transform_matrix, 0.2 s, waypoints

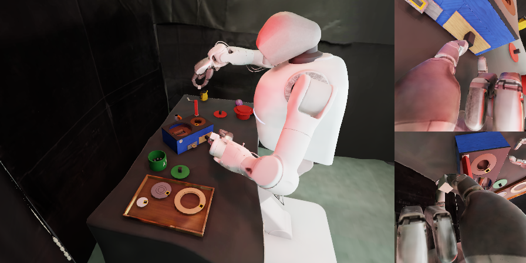R 516 -212 243, 9 12 -99, -98 -15 -10, 15, tips -41 -83 195, -40 -106 195, -24 -78 95, -3 -79 90, 15 -86 80. L 372 17 55, 81 -56 -18, -57 -82 0, 27, tips -47 77 195, -46 113 195, -26 77 97, -6 78 92, 12 85 81. Camera 159 968 784, 24 -78 -58, -95 -30 0
right matrix: 0.156 -0.984 0.088 0.516 -0.983 -0.145 0.116 -0.212 -0.101 -0.104 -0.989 0.243; gripper: 0.015; thumb: -0.041 -0.083 0.195; index: -0.040 -0.106 0.195; middle: -0.024 -0.078 0.095; ring: -0.003 -0.079 0.090; little: 0.015 -0.086 0.080
left matrix: 0.147 -0.567 0.810 0.372 -0.102 -0.823 -0.558 0.017 0.984 -0.001 -0.179 0.055; gripper: 0.027; thumb: -0.047 0.077 0.195; index: -0.046 0.113 0.195; middle: -0.026 0.077 0.097; ring: -0.006 0.078 0.092; little: 0.012 0.085 0.081

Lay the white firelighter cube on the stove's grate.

right matrix: 0.156 -0.984 0.086 0.515 -0.982 -0.145 0.117 -0.212 -0.103 -0.103 -0.989 0.243; gripper: 0.000
left matrix: 0.142 -0.564 0.813 0.372 -0.096 -0.826 -0.556 0.018 0.985 0.001 -0.171 0.055; gripper: 0.030; index: -0.045 0.112 0.195; ring: -0.006 0.079 0.092
